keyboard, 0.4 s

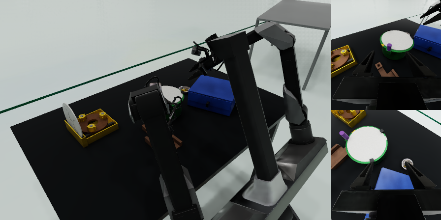R 121 518 1013, -77 62 13, 15 -1 99, 79. L -40 527 779, -8 26 96, 100 -1 9, 79. Camera 694, 0 59 81, 100 0 0

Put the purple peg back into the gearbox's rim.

L> r3 s11
